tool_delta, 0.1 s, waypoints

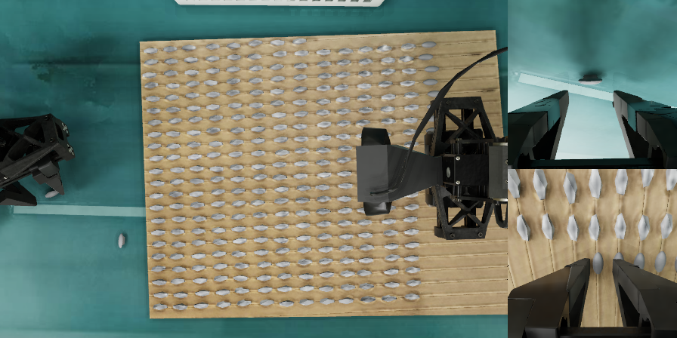R 203 667 38, 0 100 8, -4 -8 100, 11. L -283 657 11, 18 93 -33, 91 -3 41, 29. Camera 686, -3 100 5, 100 3 0

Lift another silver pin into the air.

R498498500500500499501 L501498502503501499499
